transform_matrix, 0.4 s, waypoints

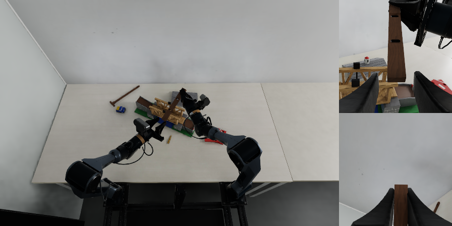R 442 -53 289, 93 36 6, 21 -37 -91, 14. L 302 66 228, 73 -67 -11, -66 -74 15, 40. Camera -170 17 1070, 53 0 -85, -1 -100 -1
right matrix: 0.303 0.206 0.930 0.442 -0.856 -0.370 0.361 -0.053 0.418 -0.906 0.064 0.289; gripper: 0.014
left matrix: 0.182 -0.655 0.733 0.302 0.036 -0.741 -0.671 0.066 0.983 0.148 -0.111 0.228; gripper: 0.040

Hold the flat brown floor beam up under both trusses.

right matrix: 0.302 0.208 0.930 0.441 -0.857 -0.368 0.361 -0.053 0.418 -0.906 0.067 0.290; gripper: 0.000
left matrix: 0.175 -0.655 0.736 0.326 0.045 -0.741 -0.670 0.043 0.984 0.150 -0.100 0.225; gripper: 0.041
